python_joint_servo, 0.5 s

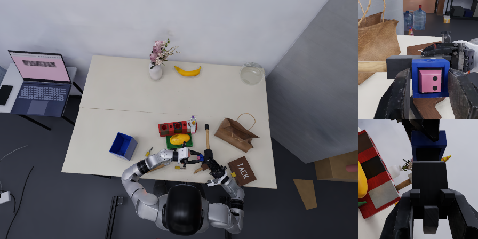R joints 11 -31 -6 0 -39 -62 -12, 231 -118 146, 67 68 31, 7 -47 88, 26. L joints -45 45 -42 -22 -59 22 -27, 233 -69 180, 5 -99 -14, -100 -6 6, 30. Camera 66 27 1124, 35 2 -93, 8 -100 1
right.servo_j([0.187, -0.546, -0.098, -0.006, -0.686, -1.076, -0.209])
right.gripper.move(0.026)
left.servo_j([-0.790, 0.794, -0.730, -0.377, -1.030, 0.393, -0.478])
left.gripper.move(0.030)

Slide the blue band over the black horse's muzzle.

right.servo_j([0.187, -0.547, -0.098, -0.006, -0.686, -1.076, -0.207])
right.gripper.move(0.000)
left.servo_j([-0.812, 0.720, -0.777, -0.337, -0.981, 0.395, -0.453])
left.gripper.move(0.000)
